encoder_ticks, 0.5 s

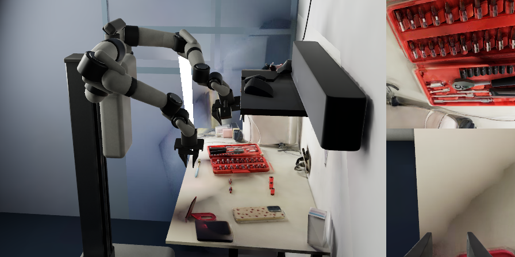R joints -65 86 -79 -123 7 21 -55, 323 -270 143, 0 15 -99, 100 1 0, 22. L joints -84 9 -80 -92 -3 74 -70, 467 -26 231, 23 21 -95, -97 8 -21, 89. Camera 489 -1752 825, -10 93 -34, 99 10 0
1310,3023,1144,650,2123,2285,1427,22,1088,2152,1142,997,2010,2886,1248,89

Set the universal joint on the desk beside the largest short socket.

1293,3092,1127,628,2130,2245,1422,23,1262,2078,1224,1078,1967,2963,1386,89
